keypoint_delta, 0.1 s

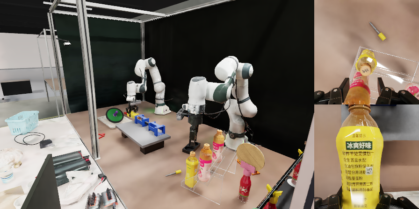R -258 628 1742, 1 100 -1, -80 0 -59, 56. L 201 469 874, 0 100 0, 35 0 94, 54. Camera 755, 0 28 96, 100 0 0

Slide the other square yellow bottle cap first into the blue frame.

R489492494460501475523498523 L500500500502500504498499496
